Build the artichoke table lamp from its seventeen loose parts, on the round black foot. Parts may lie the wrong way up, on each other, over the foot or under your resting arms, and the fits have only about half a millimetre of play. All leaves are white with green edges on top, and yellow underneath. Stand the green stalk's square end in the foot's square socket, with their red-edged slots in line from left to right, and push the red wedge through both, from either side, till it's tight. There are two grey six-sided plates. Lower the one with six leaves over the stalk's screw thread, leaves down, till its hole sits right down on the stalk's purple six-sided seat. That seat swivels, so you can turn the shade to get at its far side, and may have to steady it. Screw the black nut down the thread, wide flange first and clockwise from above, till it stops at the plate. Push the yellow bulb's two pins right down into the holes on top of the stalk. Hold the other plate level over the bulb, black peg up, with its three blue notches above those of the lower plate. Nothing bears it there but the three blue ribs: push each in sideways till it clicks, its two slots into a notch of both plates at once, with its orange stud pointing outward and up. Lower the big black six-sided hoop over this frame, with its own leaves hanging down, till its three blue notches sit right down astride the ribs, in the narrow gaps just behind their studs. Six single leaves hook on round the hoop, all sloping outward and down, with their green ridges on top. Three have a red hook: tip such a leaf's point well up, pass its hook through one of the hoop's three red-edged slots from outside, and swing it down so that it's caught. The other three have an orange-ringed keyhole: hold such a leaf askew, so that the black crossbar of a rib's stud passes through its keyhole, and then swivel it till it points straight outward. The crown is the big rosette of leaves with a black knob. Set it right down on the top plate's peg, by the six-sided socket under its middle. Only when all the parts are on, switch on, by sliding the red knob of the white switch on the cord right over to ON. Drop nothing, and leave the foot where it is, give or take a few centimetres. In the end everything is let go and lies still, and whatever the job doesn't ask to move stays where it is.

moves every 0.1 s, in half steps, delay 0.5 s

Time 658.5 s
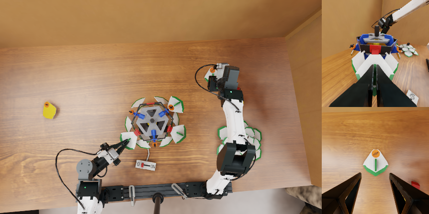C583 R572762317499587550600500501060 L470731244576515563564499423006

L498518487
L500518487
L500518487
L498518487
L498518487
L498518487
L500518487
L500518487
L500514489
L500514489
L501514490
L501512490
L501512490
L501512490
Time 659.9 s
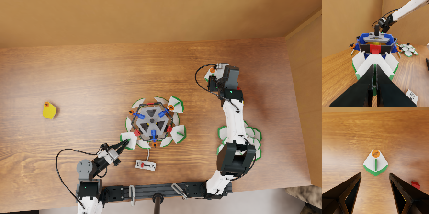C583 R572762317499587550600500501060 L470732243576515563564499423006

L501512490
L505510487498496499496
L510506484500488500496
L512502485498478499496
